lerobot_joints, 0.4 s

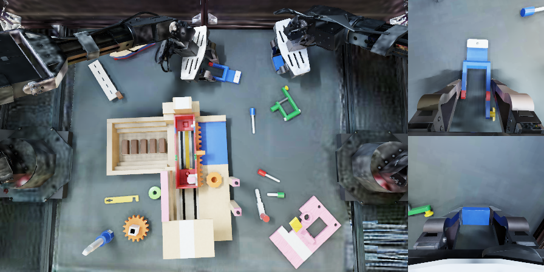R joints -52 20 19 1 51 111, 304 -219 20, -1 0 -100, 96 29 -1, 40. L joints 39 40 -8 -34 43 -109, 281 -27 13, -11 -49 -87, -98 21 1, 45. Camera 0 1 699, 12 0 -99, 1 -100 0
{"right_j1.pos": -52.2, "right_j2.pos": 19.8, "right_j3.pos": 18.7, "right_j4.pos": 0.9, "right_j5.pos": 50.9, "right_j6.pos": 111.0, "right_grip.pos": 65, "left_j1.pos": 39.3, "left_j2.pos": 39.5, "left_j3.pos": -7.9, "left_j4.pos": -33.9, "left_j5.pos": 43.2, "left_j6.pos": -108.7, "left_grip.pos": 73}

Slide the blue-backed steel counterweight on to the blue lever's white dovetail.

{"right_j1.pos": -52.0, "right_j2.pos": 17.1, "right_j3.pos": 17.5, "right_j4.pos": 0.8, "right_j5.pos": 55.1, "right_j6.pos": 111.1, "right_grip.pos": 0, "left_j1.pos": 39.3, "left_j2.pos": 39.5, "left_j3.pos": -7.9, "left_j4.pos": -33.9, "left_j5.pos": 43.2, "left_j6.pos": -108.7, "left_grip.pos": 0}
